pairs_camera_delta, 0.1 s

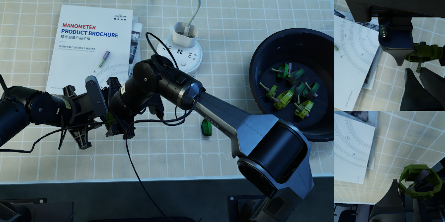R -140 21 757, -53 41 74, 31 91 -28, 61. L -172 23 754, 32 15 94, 33 91 -26, 18. Camera 851, 9 -31 -95

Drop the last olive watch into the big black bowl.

R: position x=+7 y=-1 z=+0 rotation rx=-0.4 ry=+0.1 rz=+0.3 grip=-10 | L: position x=-30 y=-13 z=+3 rotation rx=-1.3 ry=-4.9 rz=-6.9 grip=+1
